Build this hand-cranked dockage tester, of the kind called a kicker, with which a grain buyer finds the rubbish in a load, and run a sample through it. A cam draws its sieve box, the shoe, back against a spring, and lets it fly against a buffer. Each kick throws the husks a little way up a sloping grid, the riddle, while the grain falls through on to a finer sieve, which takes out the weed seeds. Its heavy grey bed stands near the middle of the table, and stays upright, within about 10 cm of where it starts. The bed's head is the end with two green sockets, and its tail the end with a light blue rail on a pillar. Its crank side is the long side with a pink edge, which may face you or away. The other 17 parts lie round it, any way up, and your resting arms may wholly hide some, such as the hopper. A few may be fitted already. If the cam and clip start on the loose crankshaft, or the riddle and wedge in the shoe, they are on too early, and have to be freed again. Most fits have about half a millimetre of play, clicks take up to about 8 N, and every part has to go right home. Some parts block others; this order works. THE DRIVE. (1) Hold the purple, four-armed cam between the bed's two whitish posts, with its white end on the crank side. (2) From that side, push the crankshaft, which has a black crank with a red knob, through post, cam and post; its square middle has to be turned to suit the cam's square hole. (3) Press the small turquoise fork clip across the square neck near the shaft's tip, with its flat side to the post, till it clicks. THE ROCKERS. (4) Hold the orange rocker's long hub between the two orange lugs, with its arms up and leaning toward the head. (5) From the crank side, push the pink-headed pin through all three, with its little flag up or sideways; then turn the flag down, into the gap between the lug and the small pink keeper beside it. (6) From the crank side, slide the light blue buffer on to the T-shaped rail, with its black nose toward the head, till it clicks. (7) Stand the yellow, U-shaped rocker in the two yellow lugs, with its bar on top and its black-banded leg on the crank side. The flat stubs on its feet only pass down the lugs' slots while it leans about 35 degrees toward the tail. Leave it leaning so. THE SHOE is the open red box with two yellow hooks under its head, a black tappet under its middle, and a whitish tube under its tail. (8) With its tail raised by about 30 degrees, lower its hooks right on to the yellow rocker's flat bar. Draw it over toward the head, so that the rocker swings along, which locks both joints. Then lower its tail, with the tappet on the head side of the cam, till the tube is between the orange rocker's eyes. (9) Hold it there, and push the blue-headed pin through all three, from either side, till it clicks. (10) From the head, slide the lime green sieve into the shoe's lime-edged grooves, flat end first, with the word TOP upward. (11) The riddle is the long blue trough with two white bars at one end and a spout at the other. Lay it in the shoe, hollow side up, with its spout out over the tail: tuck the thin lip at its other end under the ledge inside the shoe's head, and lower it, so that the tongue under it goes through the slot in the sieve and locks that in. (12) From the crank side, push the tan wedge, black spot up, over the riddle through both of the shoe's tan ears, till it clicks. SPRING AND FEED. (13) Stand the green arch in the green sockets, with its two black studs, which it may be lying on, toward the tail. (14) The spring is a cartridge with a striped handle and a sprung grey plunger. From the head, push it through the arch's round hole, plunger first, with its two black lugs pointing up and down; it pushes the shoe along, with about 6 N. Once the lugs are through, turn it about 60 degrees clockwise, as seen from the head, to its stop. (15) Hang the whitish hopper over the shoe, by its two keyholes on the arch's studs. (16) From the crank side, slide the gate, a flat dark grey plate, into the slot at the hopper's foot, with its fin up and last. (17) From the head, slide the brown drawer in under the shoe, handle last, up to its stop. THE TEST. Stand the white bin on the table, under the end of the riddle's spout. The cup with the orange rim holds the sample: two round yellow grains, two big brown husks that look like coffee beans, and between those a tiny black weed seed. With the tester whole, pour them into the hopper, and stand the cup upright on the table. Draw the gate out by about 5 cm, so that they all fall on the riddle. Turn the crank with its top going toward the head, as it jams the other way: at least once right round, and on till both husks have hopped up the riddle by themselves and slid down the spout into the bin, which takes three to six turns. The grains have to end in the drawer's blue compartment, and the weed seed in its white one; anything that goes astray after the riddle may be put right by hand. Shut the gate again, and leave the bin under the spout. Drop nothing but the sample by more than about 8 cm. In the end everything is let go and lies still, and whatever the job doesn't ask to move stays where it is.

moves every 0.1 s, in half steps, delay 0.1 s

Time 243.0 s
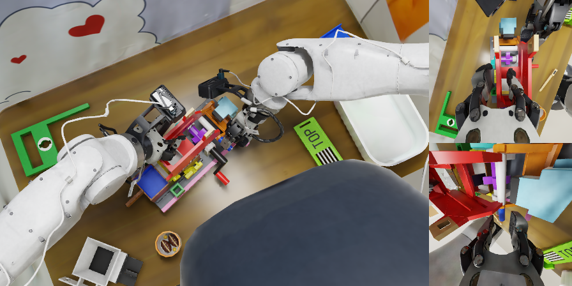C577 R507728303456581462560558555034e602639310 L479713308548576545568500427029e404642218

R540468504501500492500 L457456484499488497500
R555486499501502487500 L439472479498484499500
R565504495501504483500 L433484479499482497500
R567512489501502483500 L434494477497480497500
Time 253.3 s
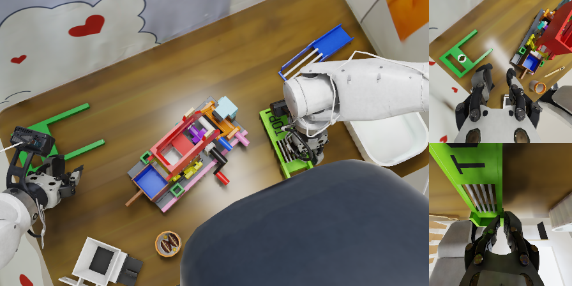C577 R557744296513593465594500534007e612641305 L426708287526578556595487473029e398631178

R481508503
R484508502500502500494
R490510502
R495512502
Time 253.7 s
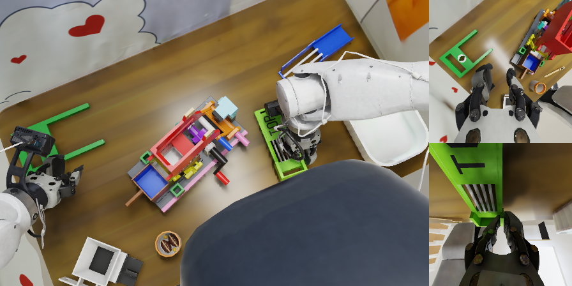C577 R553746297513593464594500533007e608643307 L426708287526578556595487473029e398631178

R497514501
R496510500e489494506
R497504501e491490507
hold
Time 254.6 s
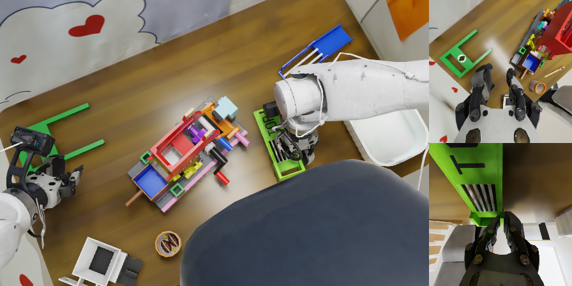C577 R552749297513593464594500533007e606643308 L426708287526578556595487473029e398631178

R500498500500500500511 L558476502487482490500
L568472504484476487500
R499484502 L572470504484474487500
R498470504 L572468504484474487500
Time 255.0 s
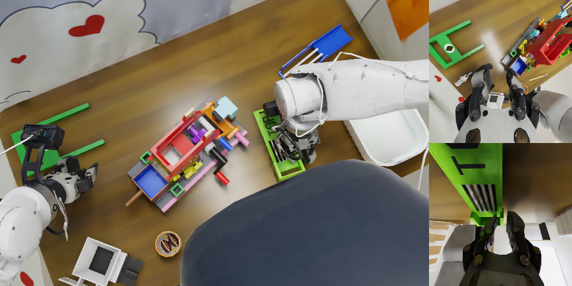C577 R552748297513593464595500532020e606642307 L436704287522583551597477495029e398632183

R495454522507500505500e513462499 L574470505484476487496
R494444534511502509500e521454496 L572470504484476487500
R493446553519502512500 L568472504486478488500
R492456562522502514500 L563474505487478490500
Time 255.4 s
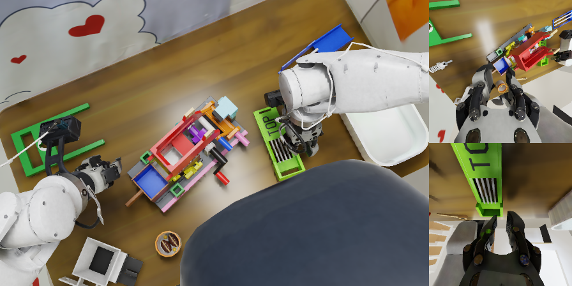C577 R552740301510594467595501532020e609637307 L449700287521587545594469516026e397633190

R493468547519502512500 L546480504490484492500
R492468546519502512500 L548484505490486492500
R490466556522500516500 L549488503487480490500
R491468553520502515500 L549490503490484492500
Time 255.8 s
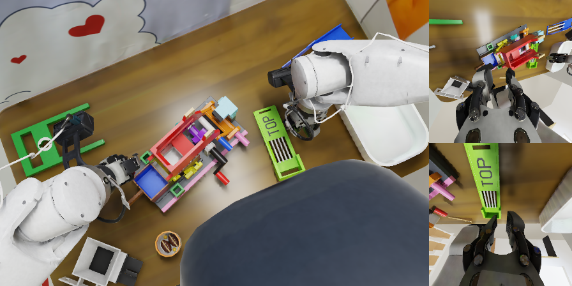C577 R550732313499599484595506532020e616632304 L461695287521590539586464535025e398634201

R492468551521502513500 L537494505491484496500
R491466557524502516500 L542496502487482495500
R492468551520502515500 L535498504489484495500
R492468551521502513500 L534500506489482495494
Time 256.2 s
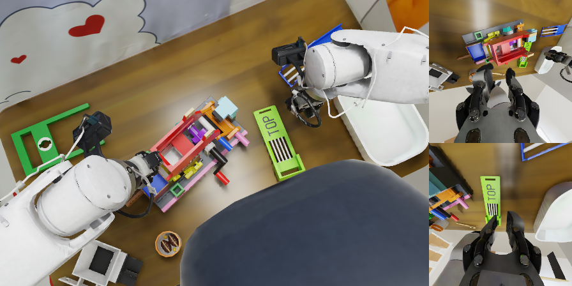C577 R548726324489599499594511532020e622631300 L471694287523591534578462550025e400623212

R489464558524502514500 L544502503488480493494
R492468551521502513500 L538500503490484494500
R494470550520502515500 L540500504490484494500e522476542
R491466557524502516500 L548500505489480491500e528466548
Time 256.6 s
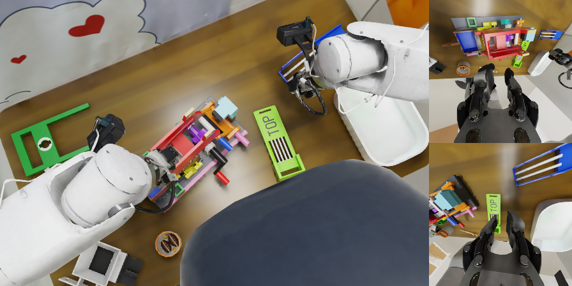C577 R546720336479597515593515533020e626630296 L479694287524593529568463564020e404620220

R494468550519502512500 L540500504490484494500
R493468549519502512500 L537500505487482495500
R492464560524502516500 L548500505486476492500
R495472548519502512500 L540500504490484494500e533462535
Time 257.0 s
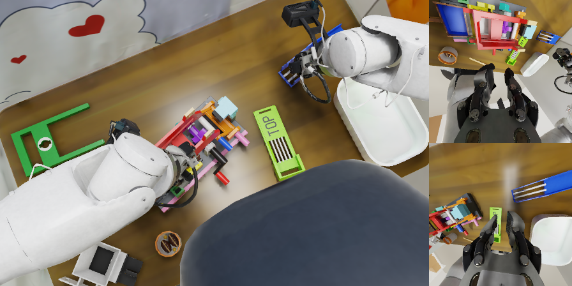C577 R544713347469591530592520535020e629631293 L489694287526594523555466576020e409615229

R499478539514502508500 L544502503488482493500e535462536
R495478539515502511500 L552500506484474491500
R498486525510502506500 L563504505483472489495
R502498505 L565508505483472489495
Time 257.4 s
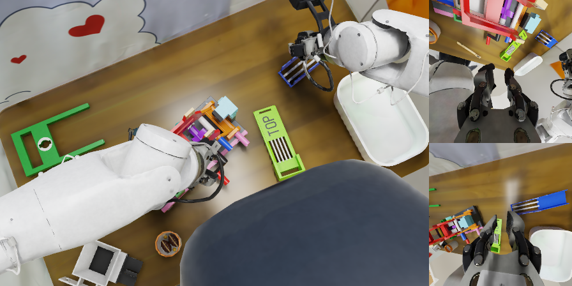C577 R543708355464584540591522536020e631631292 L499694287529594518541471586020e415610236

L561524504485474489500
L559538503485476489500
L541534500489484491500
L535542499490486494500
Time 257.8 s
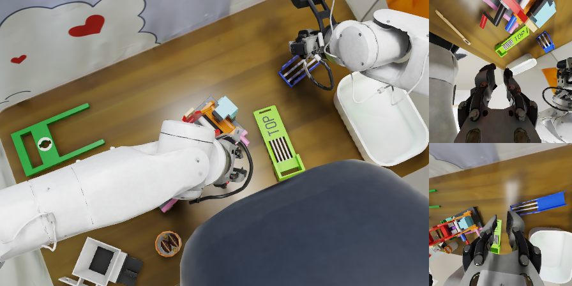C577 R543708356463584541591522536020e631631291 L512698288534593514520478596016e423613244

L539554501488482493500
L545562497486482492500e522576524
L545562497486480492500e518584518
L549560497485480489500
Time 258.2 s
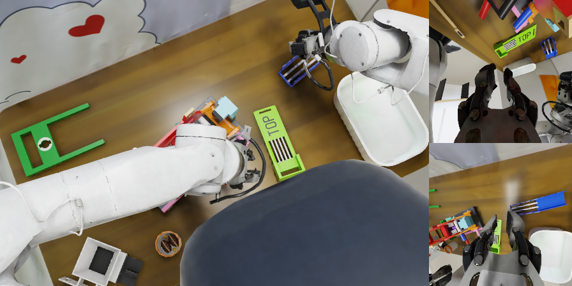C577 R543708356463584541591522536020e631631291 L520709288538592511505486599016e428624250

L548558498487482490500
L528536501492488494500
L528540496492488494500e513562499
L536550502490482492500e519580495
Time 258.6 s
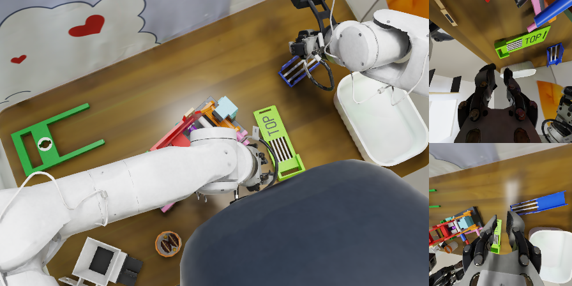C577 R543708356463584541591522536020e631631291 L528718288542590508494494600016e432635252

L550560495485480489500
L529534499492490494500
L527532498493490495500
L530540502492486494500e522558490
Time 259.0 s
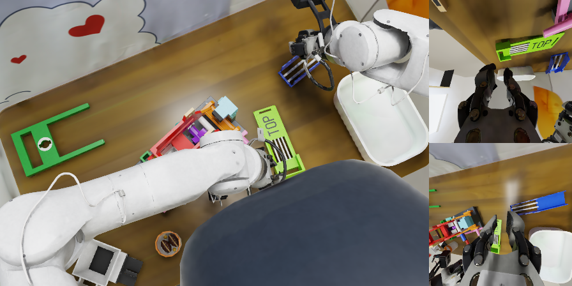C577 R543708356463584541591522536020e631631291 L535727288546589507483501599016e437647252

L532544496490488494500e524566484
L529534499492488492500
L520522500495492496500
L515518500496494498500
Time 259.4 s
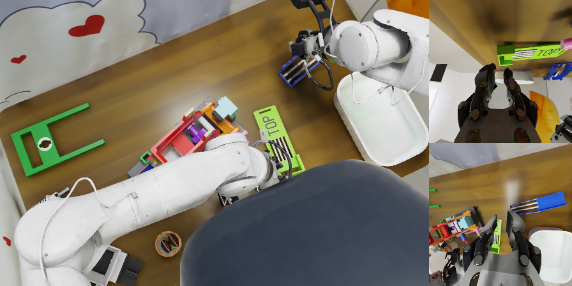C577 R543708356463584541591522536020e631631291 L540734288549587506475507597016e441657250

L514516504496494498500
L513514501497494497500e511528489
L511514500497496497500e508530486
L511512500497496497500
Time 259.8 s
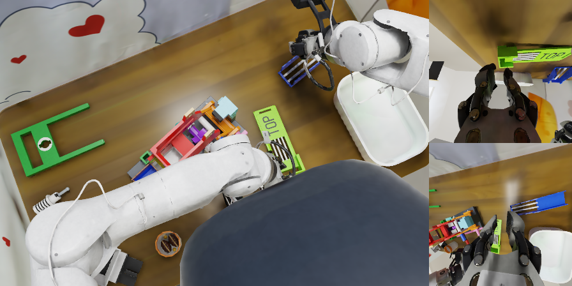C577 R543708356463584541591522536020e631631291 L543737288550587506472510595016e443660249

L509512504498494499500
L510510502498496499500
L508506501
L504502502
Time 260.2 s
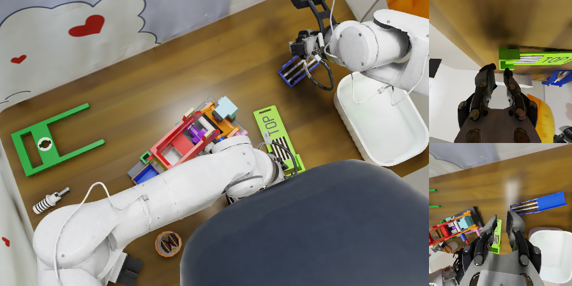C577 R543708356463584541591522536020e631631291 L544740288550586506469512594016e444663248

hold
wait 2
L510514502
L518524503501500498500
L518526499
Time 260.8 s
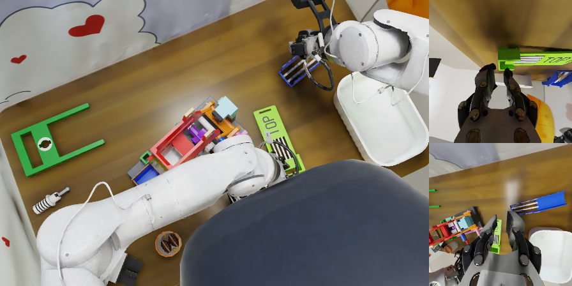C577 R543708356463584541591522536020e631631291 L546741289551586506469512594016e446664248

L507516499
L504514500
L506516500
L509516499
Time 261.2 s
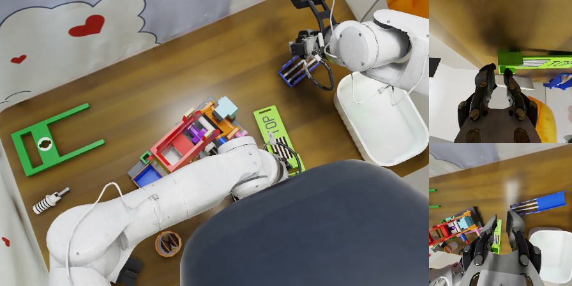C577 R543708356463584541591522536020e631631291 L548744289551586506469512594016e449666248

L507514499
L506514500e508514492
L506516500e509514493
L506510500
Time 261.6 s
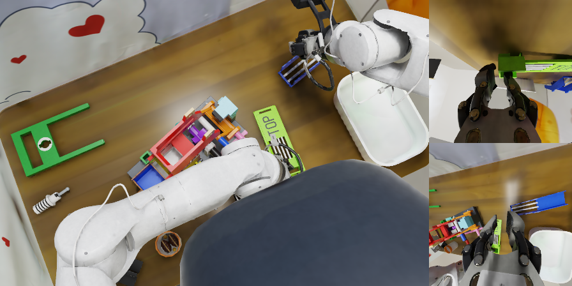C577 R543708356463584541591522536020e631631291 L550747289551586506469512595016e451667247

L502504501
hold
L500500500503500499485
L500500500503500499485
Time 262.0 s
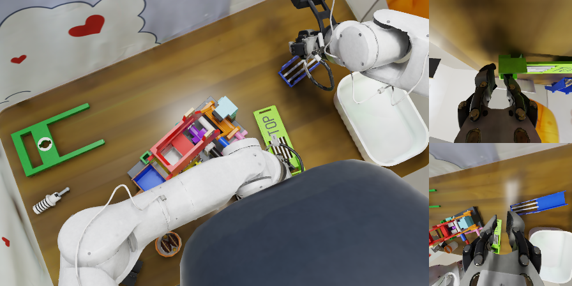C577 R543708356463584541591522536020e631631291 L550748289551586506469512594011e452668247

L499502497500500500495
hold
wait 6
Le501476518
Le503450534
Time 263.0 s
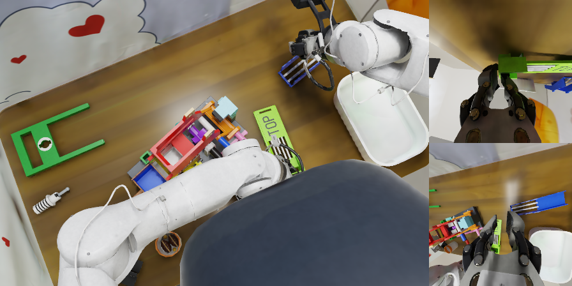C577 R543708356463584541591522536020e631631291 L550747289552585507469511594003e451668247

Le509438541
L495502502e508456527
L495502502
hold
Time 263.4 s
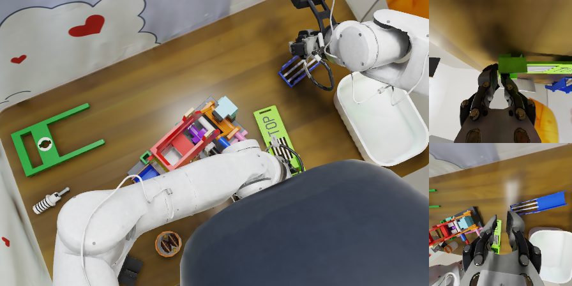C577 R543708356463584541591522536020e631631291 L551748289552585507469512594003e452659253

hold
hold
L495478502
L490456502502502501498
L480426507509506504498
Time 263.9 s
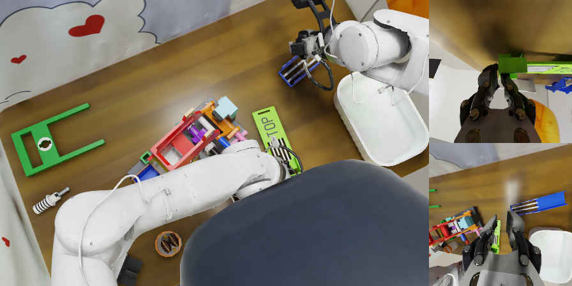C577 R543708356463584541591522536020e631631291 L549746288551586506470511595003e451658253

L469410507515510506498e449466498
L455402505520514508498e437462491
L450400501521514507498
L445400501524518510498
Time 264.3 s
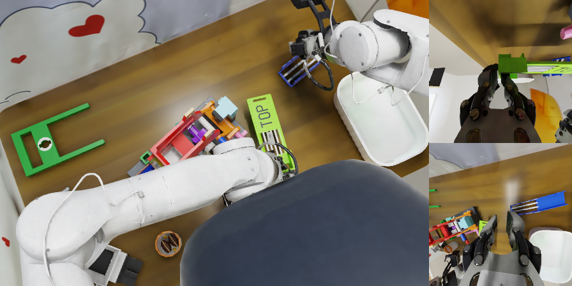C577 R543708356463584541591522536020e631631291 L540730289545588512477499597003e440651252

L441400501524518510498
L444400500524518510498
L442402500523518512498
L442410498523520512498
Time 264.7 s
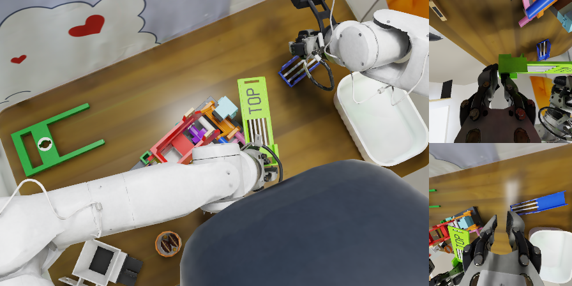C577 R543708356463584541591522536020e631631291 L527711289539589522490481598003e428637249

L441418497525520513498e450436464
L439444496525520513498e452452458
L440466494523520512498
L463486489510512506498
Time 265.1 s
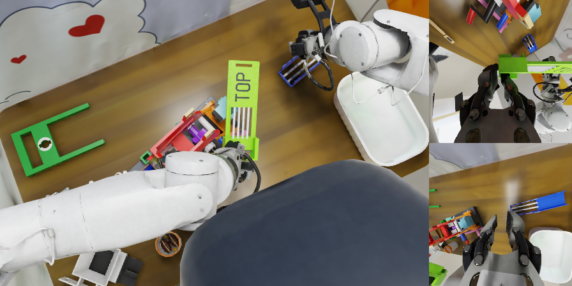C577 R543708356463584541591522536020e631631291 L513698290534588534507461592003e418627242

L462498488512512507498
L446500490521518511498
L460504486510512508498
L463502485510512508498
